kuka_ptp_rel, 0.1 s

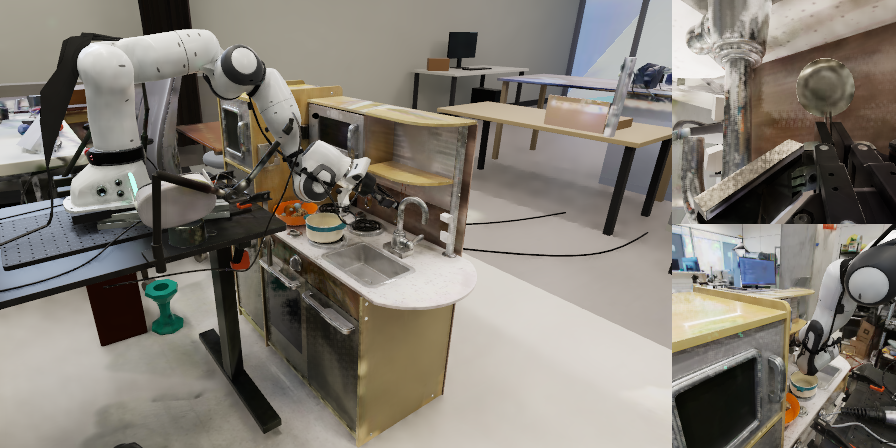R joints 3 81 -24 -85 14 213 24, 748 -264 199, 72 -40 -57, 49 87 0, 8. Camera -154 -1280 718, 50 77 -40, 84 -55 0

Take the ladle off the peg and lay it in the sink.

PTP_REL {A1 0.11, A2 0.08, A3 -0.24, A4 0.01, A5 -0.11, A6 -0.02, A7 0.31}
GRIP(0.2)
